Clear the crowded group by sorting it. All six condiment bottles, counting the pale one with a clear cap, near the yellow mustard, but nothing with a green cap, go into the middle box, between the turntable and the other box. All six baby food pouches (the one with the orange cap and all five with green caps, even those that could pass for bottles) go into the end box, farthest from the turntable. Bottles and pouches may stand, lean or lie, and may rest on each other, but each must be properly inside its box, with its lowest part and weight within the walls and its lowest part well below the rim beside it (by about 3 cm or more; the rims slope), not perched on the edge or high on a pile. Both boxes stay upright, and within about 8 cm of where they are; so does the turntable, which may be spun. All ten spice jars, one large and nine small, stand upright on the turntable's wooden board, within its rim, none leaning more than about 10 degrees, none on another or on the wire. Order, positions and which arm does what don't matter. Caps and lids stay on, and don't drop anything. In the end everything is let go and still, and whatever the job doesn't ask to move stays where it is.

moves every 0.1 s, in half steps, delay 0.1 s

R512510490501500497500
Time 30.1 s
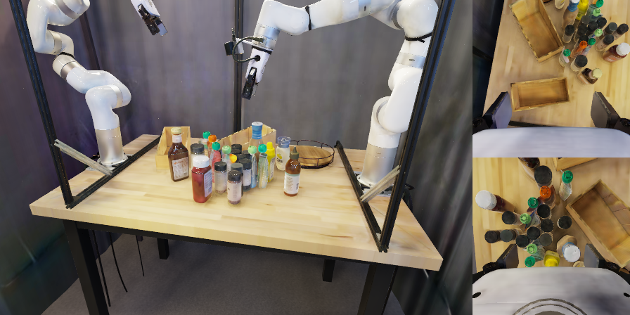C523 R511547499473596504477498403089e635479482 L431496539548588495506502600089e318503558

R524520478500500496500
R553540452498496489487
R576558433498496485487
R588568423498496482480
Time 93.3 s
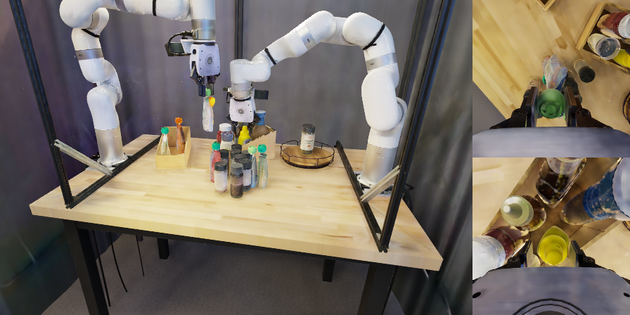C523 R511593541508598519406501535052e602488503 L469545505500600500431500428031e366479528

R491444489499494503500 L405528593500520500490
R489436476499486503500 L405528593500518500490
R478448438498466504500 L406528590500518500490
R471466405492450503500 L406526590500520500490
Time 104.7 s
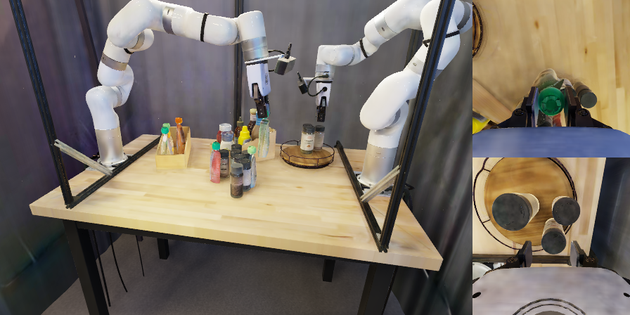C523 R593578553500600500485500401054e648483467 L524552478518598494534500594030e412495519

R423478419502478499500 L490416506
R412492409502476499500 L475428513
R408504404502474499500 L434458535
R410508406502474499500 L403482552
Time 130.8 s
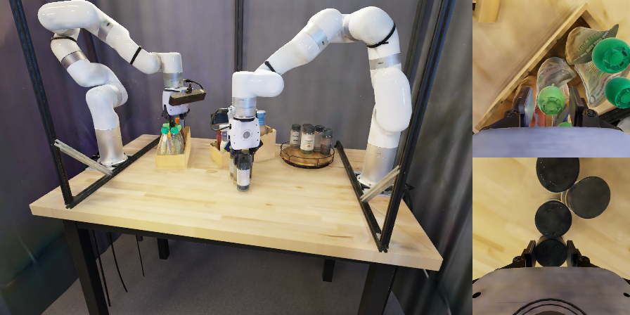C523 R508600473500600499406500466043e601486489 L437589544500600500568500574042e337485544

hold
hold
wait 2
R497480499 L502492499
R492460498 L504482500
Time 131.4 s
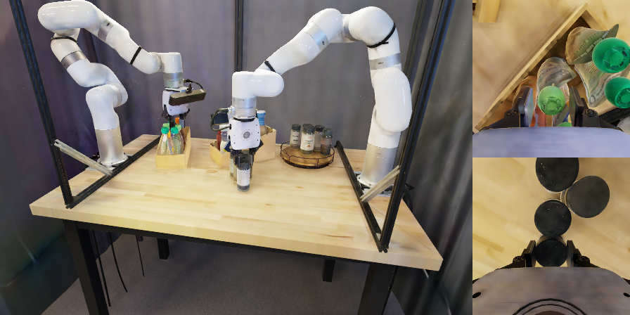C523 R509599473502600500406502466042e602486489 L437588544500600500567500574042e336485544

R485426498 L507464500
R489406498 L506450498
R487394499 L507438500
R491396501 L504436502501498497500
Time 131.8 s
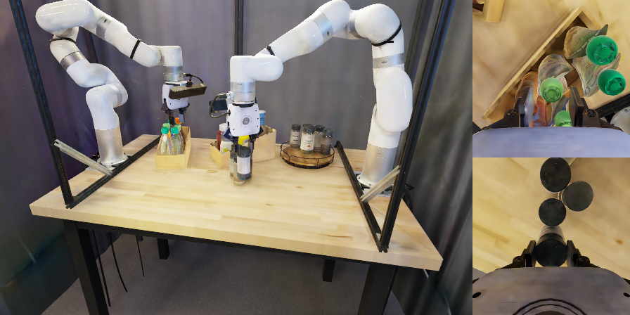C523 R507583473502600500406502466042e606484487 L437579545499600500567500574042e334487544

R493398500 L498442515501486497500
R494398502 L492450529499476498500
R512412511 L483460548499462498500
R530426521499504506490 L477466564501452497500
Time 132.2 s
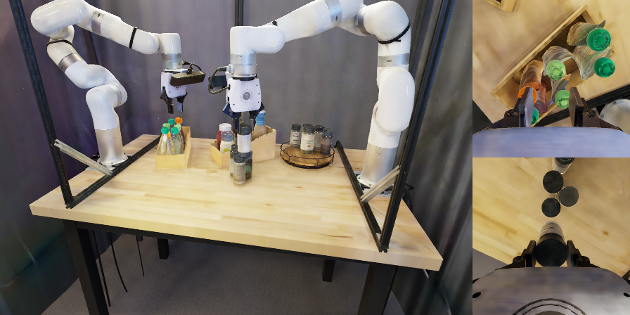C523 R508566473502600500406502466042e612482485 L435570549500600500556500583042e330489543

R569452546499510503490 L472474572501446497505
R600472564501512502490 L471480573500444500505
R618488577503514501490 L471484570498448501506
R618498577503514501490 L474486567500450500500
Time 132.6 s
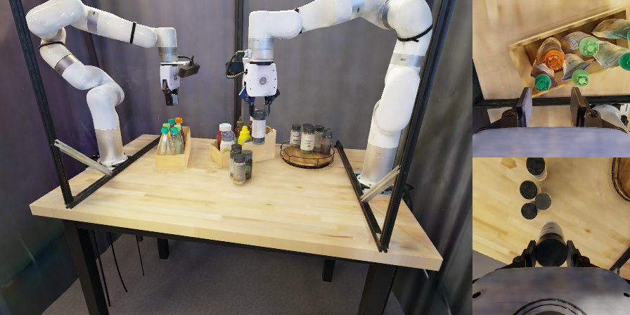C523 R524557483501600499404500471042e629480480 L429565564500600500519500598047e326490537

R618504577502514499490 L478490554500458500500
R616506575500516500490 L482494542500468500500
R616506575501516502490 L488496529500480500500
R616506575501514502490 L493496519500488500500
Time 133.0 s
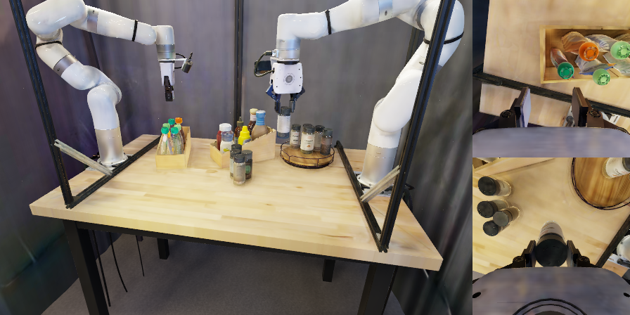C523 R551559501501600500402501481042e652483471 L424563575500600500489500599049e326490533

R618506574499516503490 L498498508500494500500
R618506574499516503490
R617506573500514500490
R615506569498516501490
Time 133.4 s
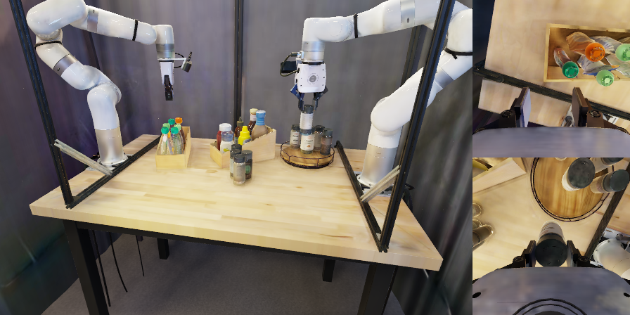C523 R576560516502600500400502490042e666491462 L424563576500600500486500599049e327490532

R605506564499514503490
R596506558499514503490
R567504538499510503490
R540502522499506503490
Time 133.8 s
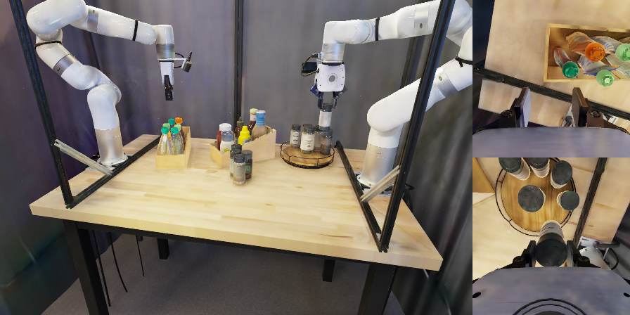C523 R595561528501600500400501499042e671497455 L424563576500600500486500599049e327490532

R519502512
R505500504
hold
hold
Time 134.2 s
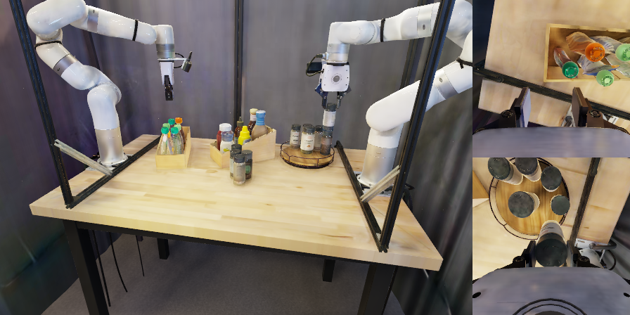C523 R597562529501600500400501500042e672498454 L424563576500600500486500599049e327490532

R502518496
R506536494
R509568492
R507588493
R506600491
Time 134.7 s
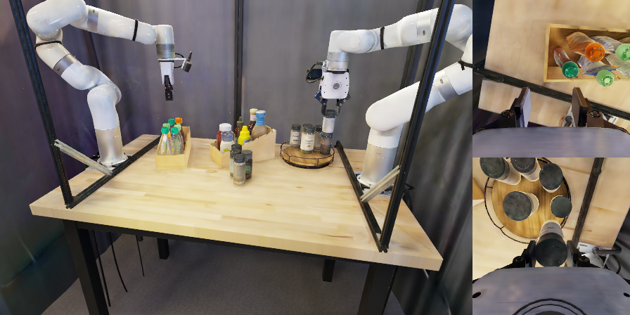C523 R598571529500600501400500500042e672499453 L424563576500600500486500599049e327490532

R503598493
R502580496
R501560497
R498536501
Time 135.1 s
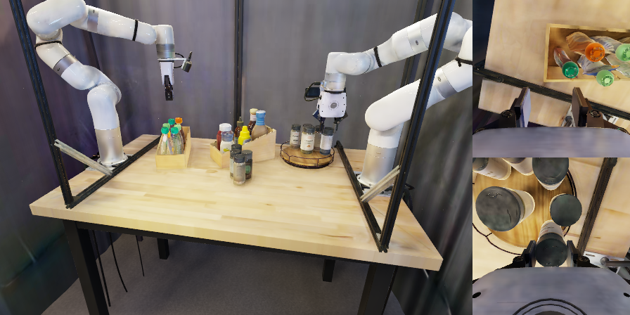C523 R597588529500600501400500500043e670497454 L424563576500600500486500599049e327490532

R498524501
R498512501500500500514
R502506499500500500514
R500500500500500500512
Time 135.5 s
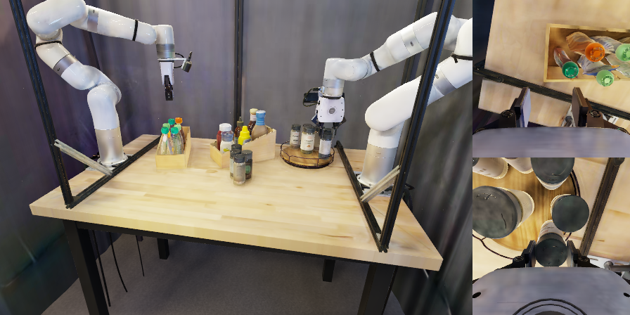C523 R597593529500600500400500500047e667494456 L424563576500600500486500599049e327490532

hold
hold
hold
R497480502
R494460506
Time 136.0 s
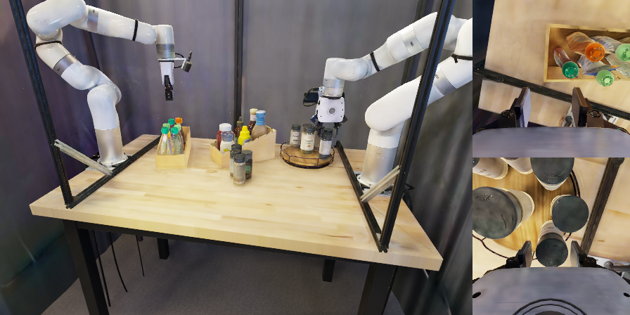C523 R597592529501600500400501500055e668494456 L424563576500600500486500599049e327490532

R490434506
R490420499501502502500
R452440492502506503500
R419466485504508502500
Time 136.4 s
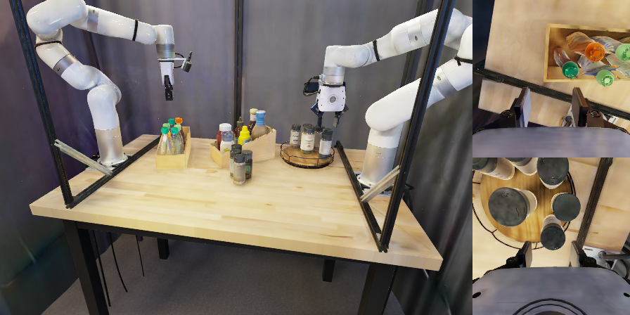C523 R594580529500600499400500502055e668495456 L424563576500600500486500599049e327490532

R398498474501508497500
R380512474501510497500
R374526473500508496505
R370530474501508497506
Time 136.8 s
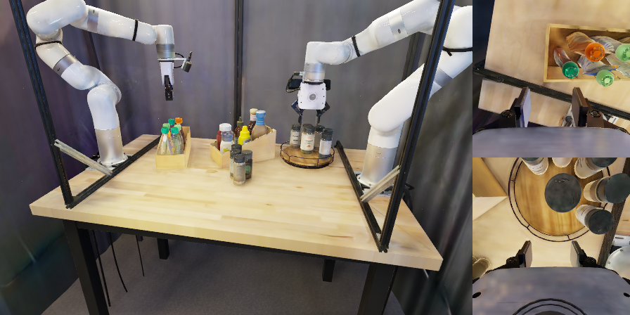C523 R568579523499600500401499513056e655486468 L424563576500600500486500599049e327490532

R369532472499510498506
R369530472499510498500
R368530475499510498500
R364530472499510498500
